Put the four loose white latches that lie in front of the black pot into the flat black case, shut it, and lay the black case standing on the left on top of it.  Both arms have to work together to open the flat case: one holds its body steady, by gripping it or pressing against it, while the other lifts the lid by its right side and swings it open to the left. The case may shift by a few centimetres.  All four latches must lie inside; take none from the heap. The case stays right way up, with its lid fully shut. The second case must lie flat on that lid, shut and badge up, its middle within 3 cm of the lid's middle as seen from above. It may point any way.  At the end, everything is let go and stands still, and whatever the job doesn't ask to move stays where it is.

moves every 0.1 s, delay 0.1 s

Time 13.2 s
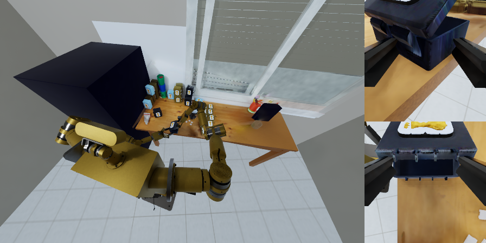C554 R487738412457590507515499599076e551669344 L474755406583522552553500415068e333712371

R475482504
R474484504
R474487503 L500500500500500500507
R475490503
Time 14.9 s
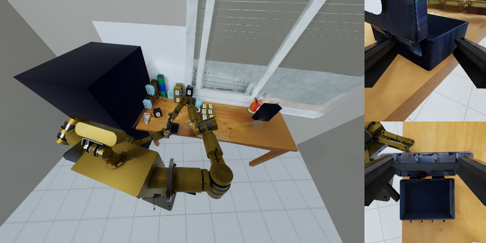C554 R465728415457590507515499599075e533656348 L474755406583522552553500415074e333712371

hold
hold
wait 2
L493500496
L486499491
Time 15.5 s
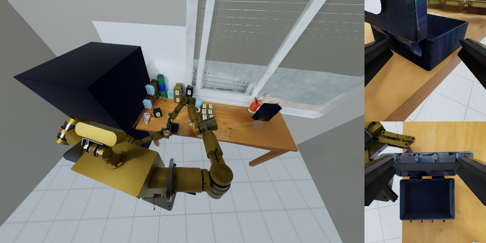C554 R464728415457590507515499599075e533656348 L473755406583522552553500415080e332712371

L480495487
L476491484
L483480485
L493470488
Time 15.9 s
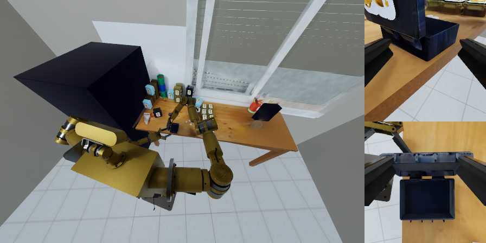C554 R464728415457590507515499599075e533656348 L466751400583522552553501415080e325712370

R500500500500500500514 L503471492
R500500500500500500509 L509476495
R500500500500500500506 L511483498
L511489498
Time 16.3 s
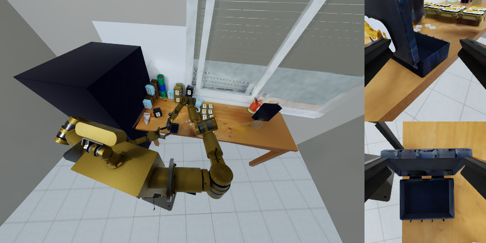C554 R464728415457590507515499599085e533656348 L467740398582522552553501415080e324712369

R507494499 L506495499
R513488498 L502497499
R525493501501505500500
R534499502502510501500
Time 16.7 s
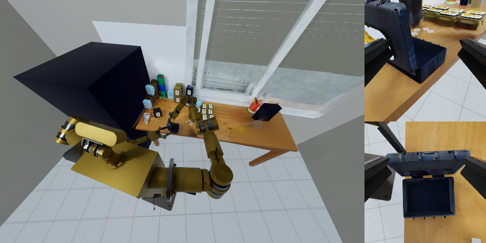C554 R467724414456589508516499599085e537658348 L469739397583522552553500415080e326713369

R539510504504516502500
R542519506504522503500
R543523505504523503494
R542522504504523503494
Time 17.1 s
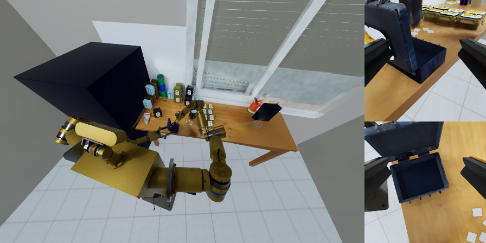C554 R482727417456587524542496591084e553674342 L469738397583522552553500415080e326713369

R542521505503523503489
R541521504503523503489
R541521504504524504489
R540522503503523504489
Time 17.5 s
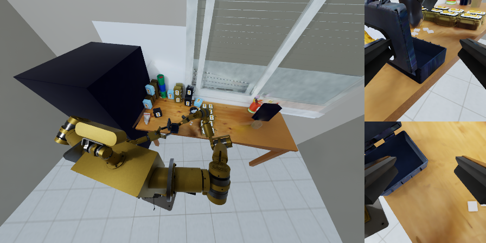C554 R499733420463582544572495569069e566689330 L469738397583522552553500415080e326713369

R539521502503522503489
R539519503503523503489
R535519502503521503489
R532518502503519503489
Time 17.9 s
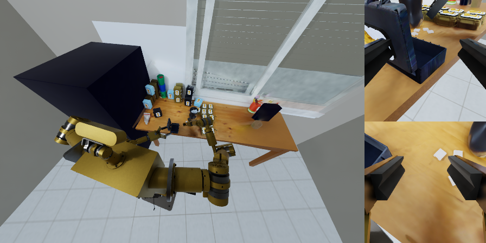C554 R515740423477577560592497540054e572699318 L469738397583522552553500415080e326713369

R526515501502516502492
R521512501501513502500
R515508501501510502500
R510507500501506501500
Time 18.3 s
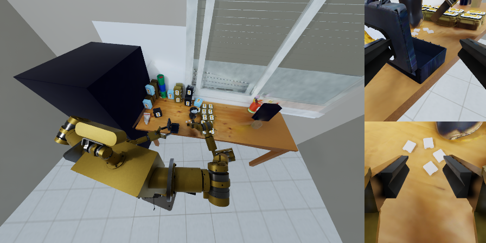C554 R526745424488574566598499519044e572704312 L469738397583522552553500415080e326713369

R504504499
R501502499
hold
hold
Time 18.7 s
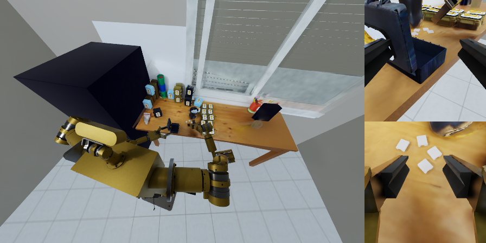C554 R529746424491574567599499514044e571706310 L469738397583522552553500415080e326713369

R499502501497509501500
R499505503494518501500
R492504506493522502500
R489503507492526503500
R489503508491527503500
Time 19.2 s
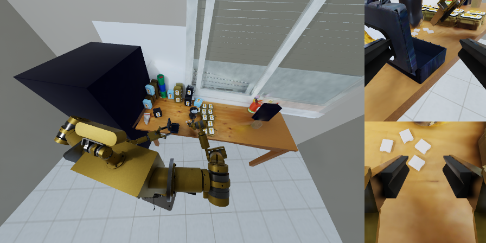C554 R531750425506579561599501489044e558706316 L469738397583522552553500415080e326713369

R488503508491527503500
R488506509493522503500
R491509510494516502500
R495512508496508502494
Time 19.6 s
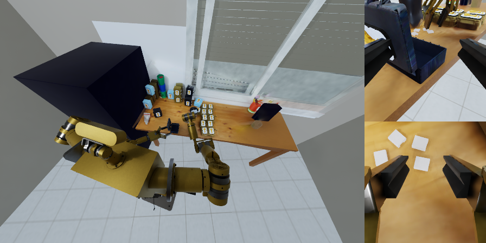C554 R529753428524586544587501451044e534695329 L469738397583522552553500415080e326713369

R498512507499502501494
R501507503500501500489
R501502500500500500489
R500500500500500500489
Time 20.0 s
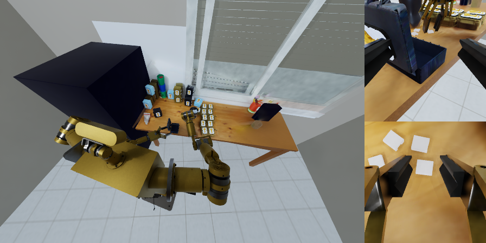C554 R529758430527588540583500444036e530690333 L469738397583522552553500415080e326713369

R500500500500500500489
R499500500500500500489
R500500500500500500489
R499500500500500500489
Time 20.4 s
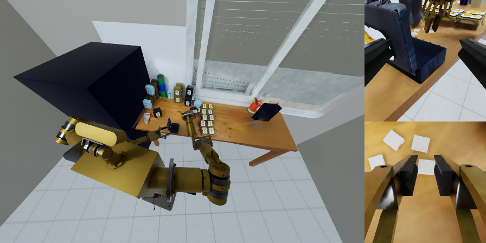C554 R529758430527588540583500444021e530690333 L469738397583522552553500415080e326713369

R501500500500500500494
R499489499500500500494
R499479498500500500494
R493473499501494500504
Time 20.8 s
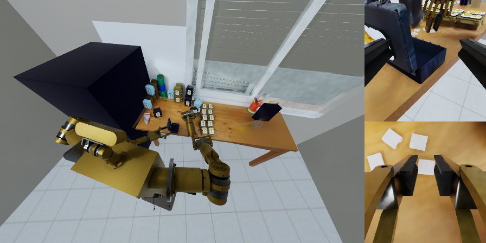C554 R529756429527588539582500443021e530690333 L469738397583522552553500415080e326713369

R489472498501488500500
R484483496502480500500
R479493496502474501500
R480499494502473501500
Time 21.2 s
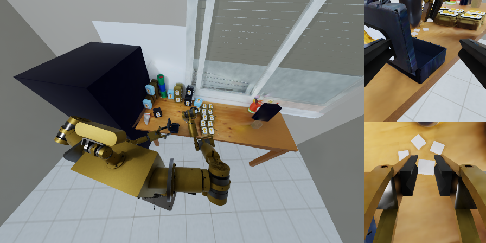C554 R521745429515587546594502466021e535691332 L469738397583522552553500415080e326713369

R481500494502473500500
R481500493502473500500
R480499494502472500500
R482499494501472500500
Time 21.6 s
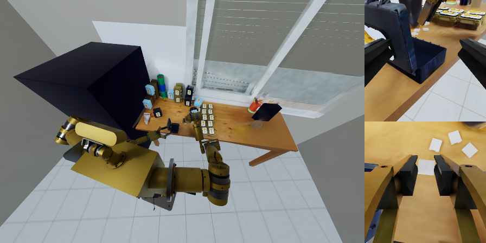C554 R510745426493586551600503509021e546696328 L469738397583522552553500415080e326713369

R481498494501472501500
R480498495502473501500
R480498495502473500500
R480498494501473500500
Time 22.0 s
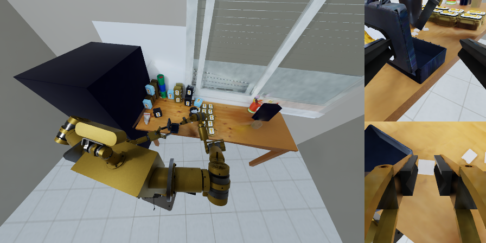C554 R501744423474585546589503546021e555696328 L469738397583522552553500415080e326713369

R479497496501473501500
R478497495501473501500
R478497495501473501500
R476496495501472501500
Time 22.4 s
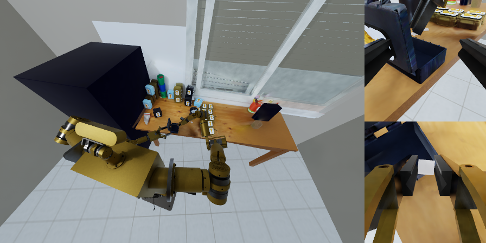C554 R490744420455584530556501583021e556688333 L469738397583522552553500415080e326713369

R475494495502472501500
R476499497501477501500
R478505498500482501500
R482515499500490501500
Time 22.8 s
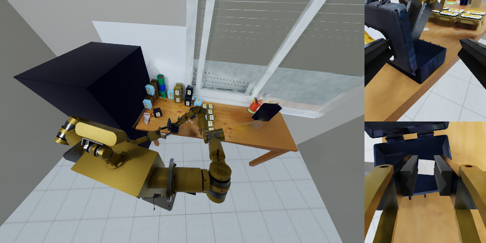C554 R481745417446584512520499598021e549677341 L469738397583522552553500415080e326713369

R486523501500497501500
R490521500
R493517498
R496509499500500500514
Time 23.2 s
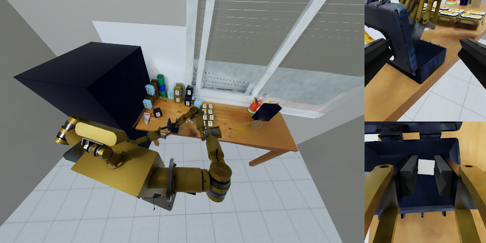C554 R476753418445583509514499599021e543672344 L469738397583522552553500415080e326713369

R499502499500500500509
R500500500500500500506
hold
hold
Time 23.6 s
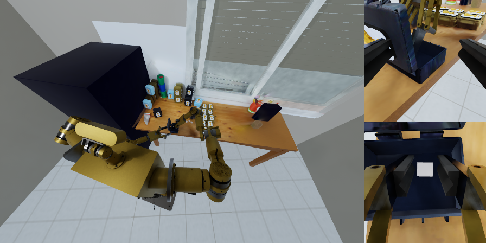C554 R475755418445583509514499599030e543672344 L469738397583522552553500415080e326713369

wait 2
R503490499
R506480499
R515473503500502500500
R524469505500505499500
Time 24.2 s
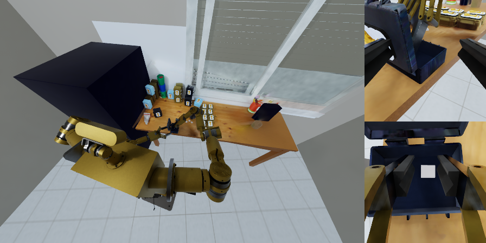C554 R476749417445583508514500599030e545673343 L469738397583522552553500415080e326713369

R538483511500511498500
R549498516500516497500
R553505516499517497513
R554505516499518497513
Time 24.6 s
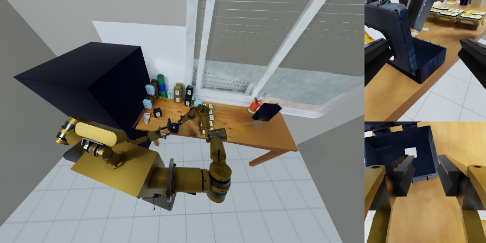C554 R492742422449584518532500595032e555676341 L469738397583522552553500415080e326713369

R555505516499518497509
R554506515499518497500
R550505515499517497500
R547504514499515497500
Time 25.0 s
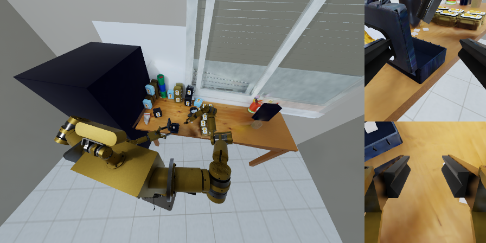C554 R514744429458586529556500583041e565679338 L469738397583522552553500415080e326713369

R539503511499513498500
R532502509499511499500
R524502507499508499500
R517501505500506499500
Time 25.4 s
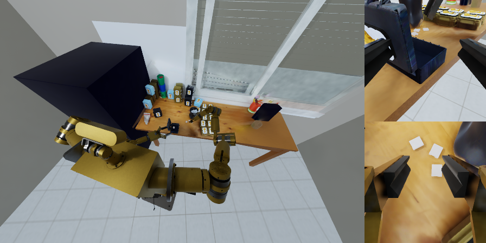C554 R529745434466588534570500571041e569678336 L469738397583522552553500415080e326713369

R508500503
R503499501
hold
hold
